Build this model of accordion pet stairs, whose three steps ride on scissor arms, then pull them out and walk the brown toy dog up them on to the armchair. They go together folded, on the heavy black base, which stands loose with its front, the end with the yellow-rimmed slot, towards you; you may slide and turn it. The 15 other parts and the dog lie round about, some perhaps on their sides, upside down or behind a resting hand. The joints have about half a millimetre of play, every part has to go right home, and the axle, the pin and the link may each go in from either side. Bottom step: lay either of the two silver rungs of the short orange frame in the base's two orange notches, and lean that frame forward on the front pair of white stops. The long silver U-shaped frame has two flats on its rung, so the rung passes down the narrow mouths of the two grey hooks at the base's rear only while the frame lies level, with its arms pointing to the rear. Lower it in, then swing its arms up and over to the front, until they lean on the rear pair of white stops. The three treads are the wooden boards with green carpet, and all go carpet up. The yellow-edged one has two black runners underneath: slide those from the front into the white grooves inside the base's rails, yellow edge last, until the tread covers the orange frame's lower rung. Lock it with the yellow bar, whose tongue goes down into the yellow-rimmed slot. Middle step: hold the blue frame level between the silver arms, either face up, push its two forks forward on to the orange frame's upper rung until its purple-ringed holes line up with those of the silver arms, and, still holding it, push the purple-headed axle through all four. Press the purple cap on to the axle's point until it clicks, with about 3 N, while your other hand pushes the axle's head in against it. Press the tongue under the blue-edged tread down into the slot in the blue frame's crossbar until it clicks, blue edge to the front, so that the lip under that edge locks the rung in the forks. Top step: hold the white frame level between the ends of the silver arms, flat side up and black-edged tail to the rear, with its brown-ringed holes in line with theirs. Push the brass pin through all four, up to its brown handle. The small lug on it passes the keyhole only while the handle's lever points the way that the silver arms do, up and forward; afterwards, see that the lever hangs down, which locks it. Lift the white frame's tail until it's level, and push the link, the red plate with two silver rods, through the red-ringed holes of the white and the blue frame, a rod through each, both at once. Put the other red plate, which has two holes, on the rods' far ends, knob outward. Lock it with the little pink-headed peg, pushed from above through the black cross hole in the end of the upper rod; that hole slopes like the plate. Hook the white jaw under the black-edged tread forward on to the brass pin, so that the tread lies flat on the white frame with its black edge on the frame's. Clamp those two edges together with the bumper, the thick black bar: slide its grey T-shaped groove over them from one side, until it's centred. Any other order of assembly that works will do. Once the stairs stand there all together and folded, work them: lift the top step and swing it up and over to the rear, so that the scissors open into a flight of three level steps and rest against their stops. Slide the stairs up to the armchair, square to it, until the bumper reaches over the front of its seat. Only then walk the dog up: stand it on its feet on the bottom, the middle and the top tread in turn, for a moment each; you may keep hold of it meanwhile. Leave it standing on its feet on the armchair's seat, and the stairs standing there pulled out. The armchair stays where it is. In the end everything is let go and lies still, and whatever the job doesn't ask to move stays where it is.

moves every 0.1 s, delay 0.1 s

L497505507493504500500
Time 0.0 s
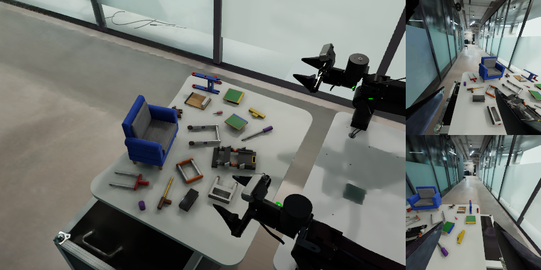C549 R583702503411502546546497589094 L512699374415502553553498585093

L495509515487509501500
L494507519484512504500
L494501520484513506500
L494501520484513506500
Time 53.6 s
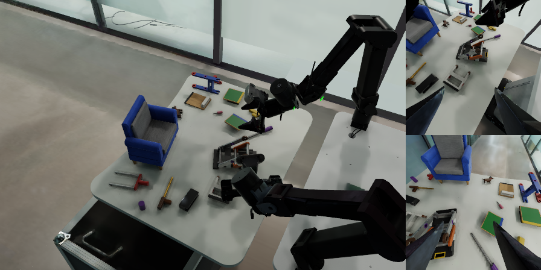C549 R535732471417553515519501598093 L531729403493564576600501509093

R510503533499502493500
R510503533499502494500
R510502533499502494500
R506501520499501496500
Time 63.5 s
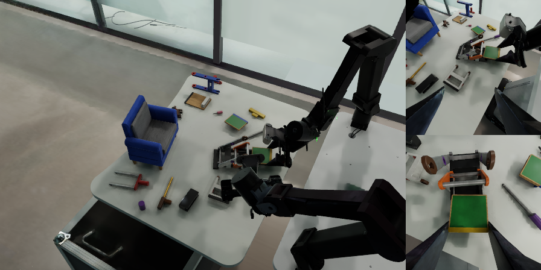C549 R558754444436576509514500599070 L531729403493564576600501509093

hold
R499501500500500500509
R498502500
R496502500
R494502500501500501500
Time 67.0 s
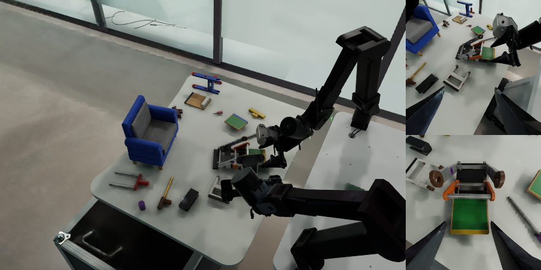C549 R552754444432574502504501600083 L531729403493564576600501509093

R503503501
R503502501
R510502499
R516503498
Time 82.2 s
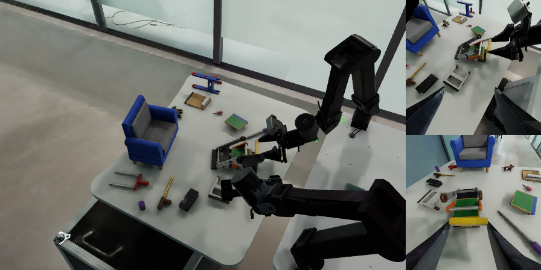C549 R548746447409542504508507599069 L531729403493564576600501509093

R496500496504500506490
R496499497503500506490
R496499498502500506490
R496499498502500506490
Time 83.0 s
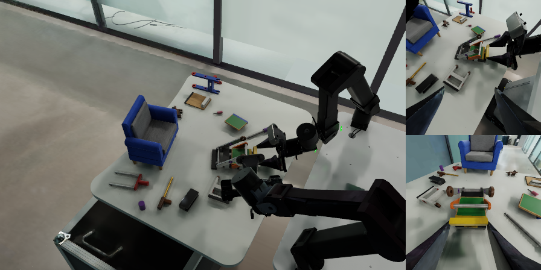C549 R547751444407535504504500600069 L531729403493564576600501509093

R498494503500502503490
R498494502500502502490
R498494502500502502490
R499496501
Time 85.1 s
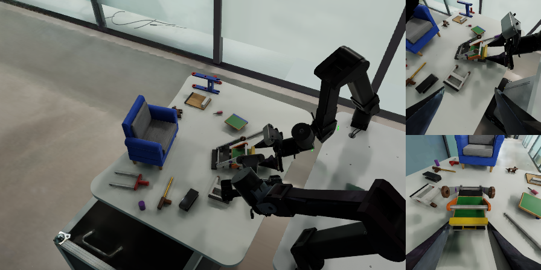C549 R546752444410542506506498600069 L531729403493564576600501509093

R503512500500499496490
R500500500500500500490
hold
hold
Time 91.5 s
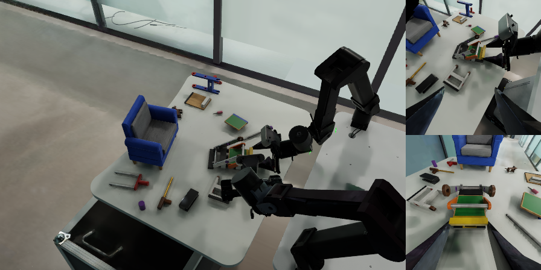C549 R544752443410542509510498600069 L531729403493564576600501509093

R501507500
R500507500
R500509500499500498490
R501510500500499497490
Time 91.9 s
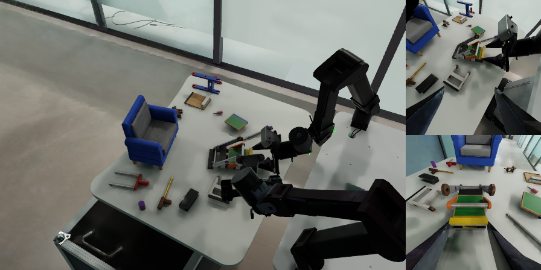C549 R543753443409541511511499599069 L531729403493564576600501509093

R500500500500500500490
R500500500
hold
hold
hold
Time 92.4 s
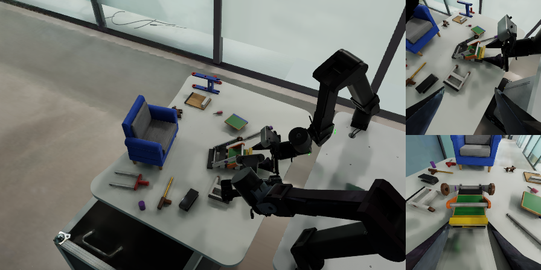C549 R543753443409541511511499599069 L531729403493564576600501509093

R500500500500500500516
R500500500500500500516
R500500500500500500513
hold
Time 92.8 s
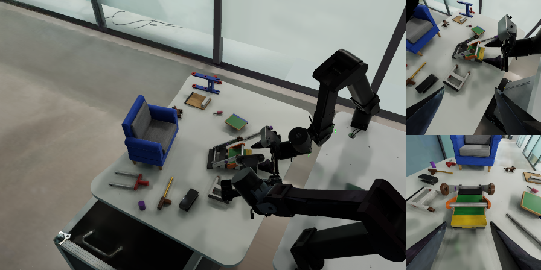C549 R543753443409541511512499599083 L531729403493564576600501509093

hold
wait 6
R506484508499501498500
R512468516498502495500
R503464528498503493493
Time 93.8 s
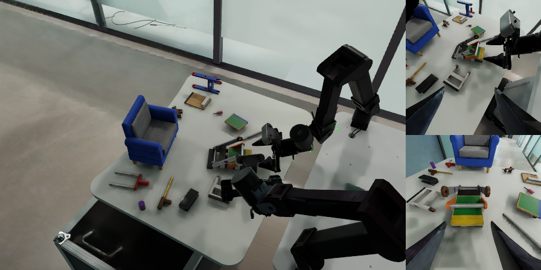C549 R545748445410542511512499599083 L531729403493564576600501509093

R494471537498503490493
R491486539499502489490
R491495534499501490493
R491500531499500490500
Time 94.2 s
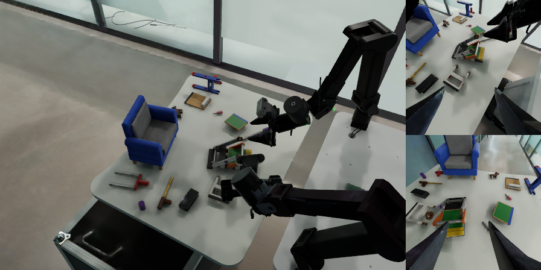C549 R542736460415550515519502598073 L531729403493564576600501509093

R494499518499499494500
R493501518499499495492
R490502525499500494492
R487500534499502494500
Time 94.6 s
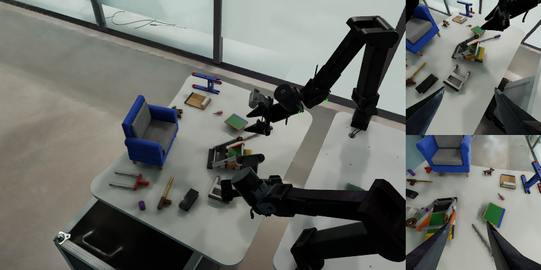C549 R539736469419557516521502598066 L531729403493564576600501509093

R493503519499500495500
R494505518499499495493
R490504525499500494493
R487501535499502493500
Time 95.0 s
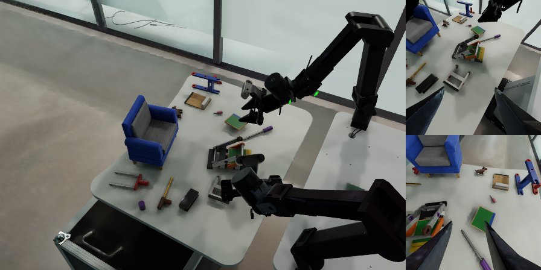C549 R535736480423562517524503597059 L531729403493564576600501509093

R493502520499500495500
R494504518499499495493
R491505524498499494493
R488502535498501493500
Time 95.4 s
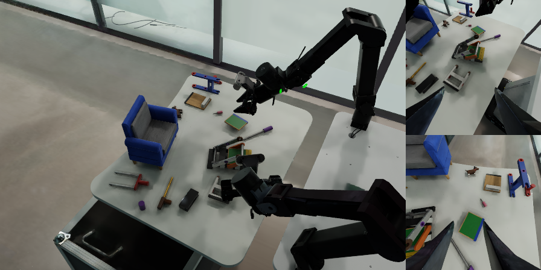C549 R531736490428567518526502596053 L531729403493564576600501509093

R493503521499500495500
R494504518498500495493
R490504524498500494493
R488501535498502493500
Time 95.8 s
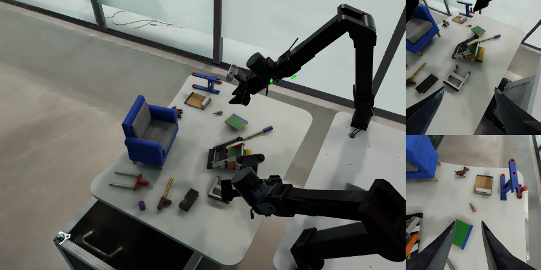C549 R528736501433571519529502596047 L531729403493564576600501509093

R494502521499500495500
R495504519498500495500
R490504524497500494500
R488501534497502493500
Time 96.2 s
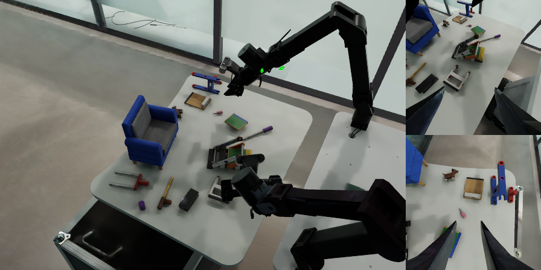C549 R524736512438576520533501595045 L531729403493564576600501509093

R494502520498500495500
R495503518498499495500
R491502522497500494500
R491500528498501494500
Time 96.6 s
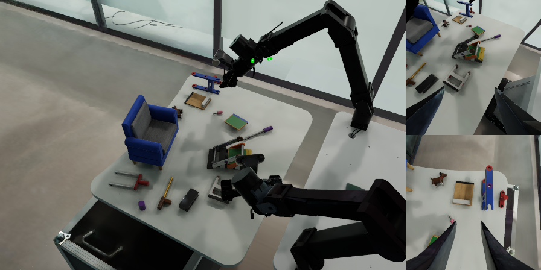C549 R520735522443580520535501594045 L531729403493564576600501509093

R495501521498501495500
R495505513498500496500
R493507510498499497500
R493507509498499498500
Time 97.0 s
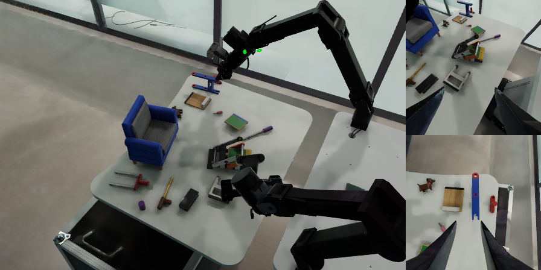C549 R517735531448583521538500593045 L531729403493564576600501509093

R495506508498499498500
R495504506
R495504504498499498500
R496504504
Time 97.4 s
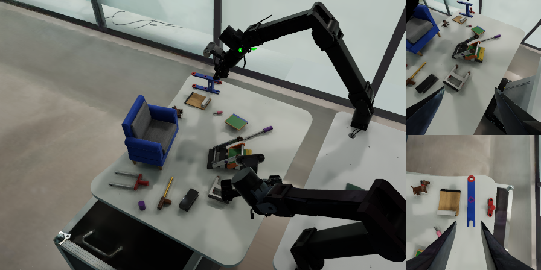C549 R515737535450584521538500592045 L531729403493564576600501509093

R497504504
R497504505
R497503503
R498502500
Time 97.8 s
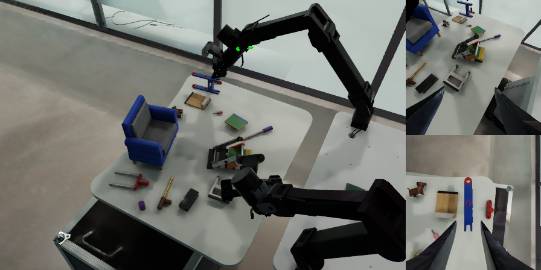C549 R514738537451585520538500592045 L531729403493564576600501509093

R498501498
R498501498
R499501498
R500501498
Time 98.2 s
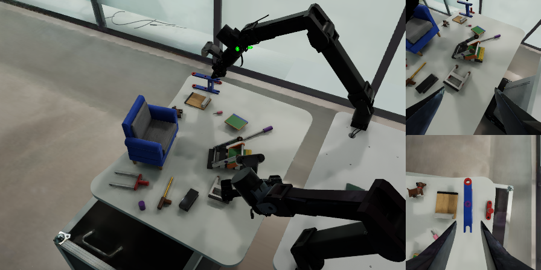C549 R514738537451585520538501592045 L531729403493564576600501509093

hold
hold
hold
R496506501500500499500
R493511502
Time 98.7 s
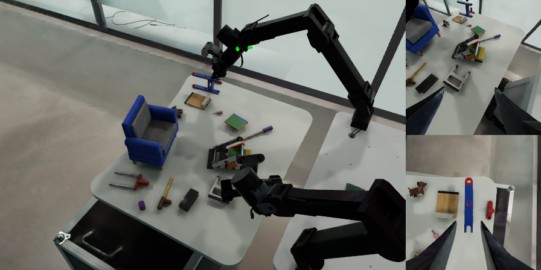C549 R513739537451585519537501593045 L531729403493564576600501509093

R494514502
R495511501501501499500
R494506502
R494504503
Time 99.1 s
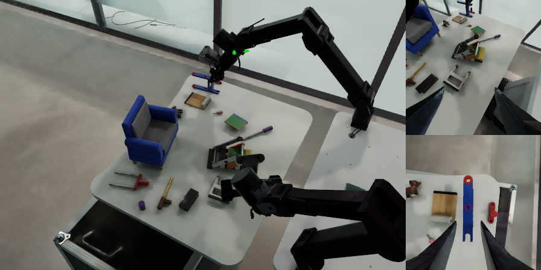C549 R512744538452586518537501593045 L531729403493564576600501509093

R495504503
R496505503
R495505503
R495504503
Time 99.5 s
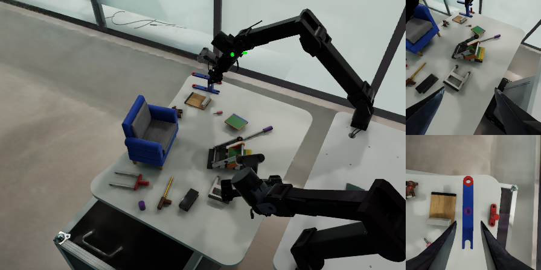C549 R510746538452586519537500593045 L531729403493564576600501509093

R496501502
R498499502
R498498502
R498498502
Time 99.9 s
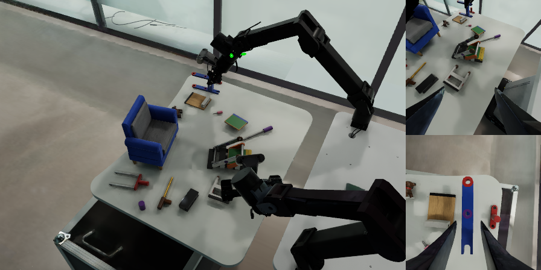C549 R510747538452586519537500593045 L531729403493564576600501509093

R498498502501500501460
R499499502501500501460
R499499501501501501471
R500500500501501500484
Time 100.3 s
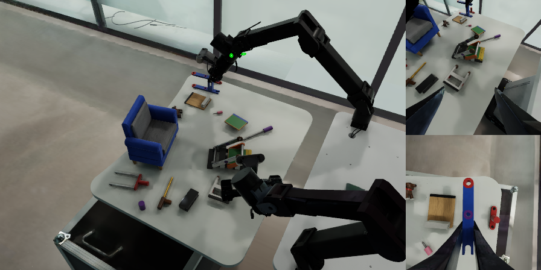C549 R509747539452585519537500593018 L531729403493564576600501509093

R500499500501500500484
R500500500500500500483
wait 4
R505488492497501502490 L500499504500497494500
R510477483495501504490 L501498509499494489500
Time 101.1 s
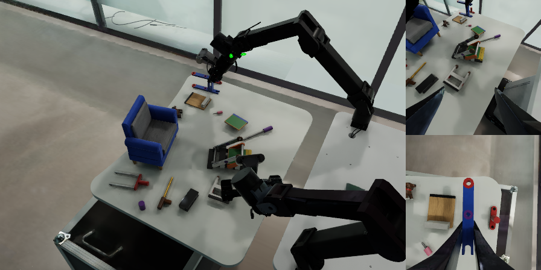C549 R510747538452585520538500593018 L531729403493564576600500509093

R509473481494501505490 L502496510499494489500
R507476476492501507490 L501498508499493489500
R511484469489502508490 L501499508499492488500
R514488466488502508490 L501498509498492487500
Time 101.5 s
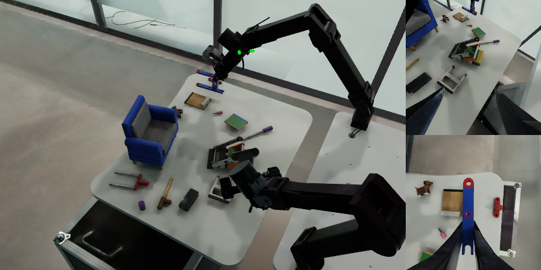C549 R515740531448584514540509591018 L532728406497566575598486516093

R512486466488502510490 L501497509498491488492
R512485467488503510490 L501498509498491488492
R511486467488502510490 L501499509498491488495
R512486466488502510490 L500498509498491488495
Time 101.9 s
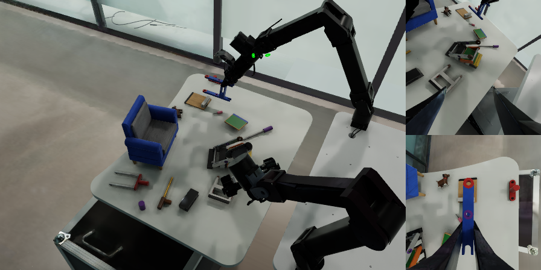C549 R522737518441581504542526587018 L532727410500567574592471526086

R512486466488502510490 L500498509498491487500
R512486467488502509490 L501498509497492488500
R512486466488502510490 L502498509497492488495
R513487466488503510490 L501499509497491488495
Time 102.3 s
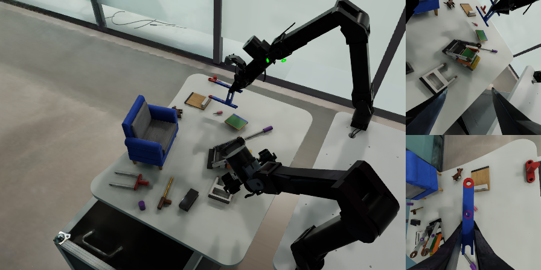C549 R529734506434575496542542580018 L533727414503568573584458535081

R512487466488502510490 L501499508497491488500
R512486467488502510490 L501498509497491488495
R512485466488502509490 L501498509497491489500
R512486466488502509490 L501498509497491489500
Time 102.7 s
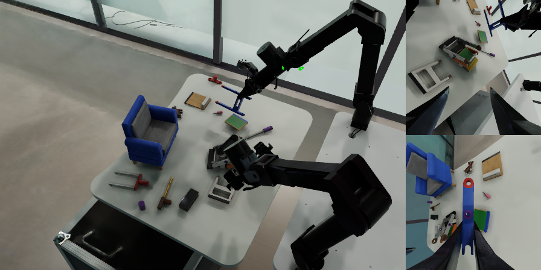C549 R536731493426567489541557571018 L534726417506570571572448545075

R513486466487502509490 L501498509496491489500
R514487466487502509490 L501498509496491488500
R513486467488502510490 L501499508496490489500
R513486467488502510490 L502499508496490489492
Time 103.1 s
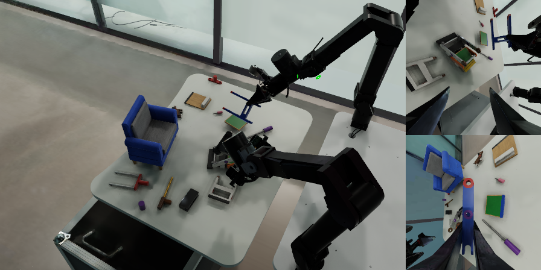C549 R543728480420557483537570560018 L534726421509571570559440554073

R513485467488502509490 L501498509496491489492
R513485468488503509490 L501498509496491489495
R507490482492502506490 L502498511495489487495
R500493495496502504490 L502498513494487485500
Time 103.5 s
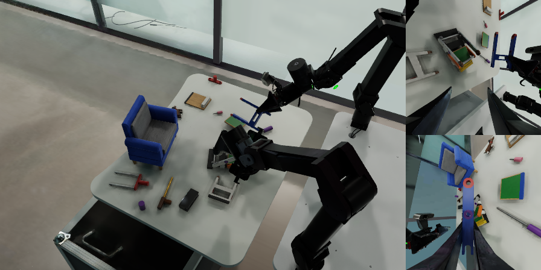C549 R549724467414547478531581549018 L535725425512573568543435563065

R497495501 L502497513493486484493
R498497501 L502497513493486484495
R498498500 L502498513493486484493
R498498500 L502498513493485484495
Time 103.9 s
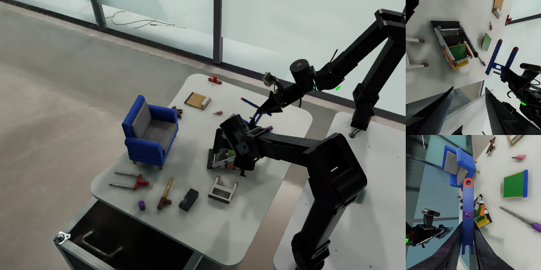C549 R549723467413544478531583547018 L536724430516575565519434572056

R499498500 L503498513492485485494
L503497513492486485500
L503497512491485485493
L503498512491485485495
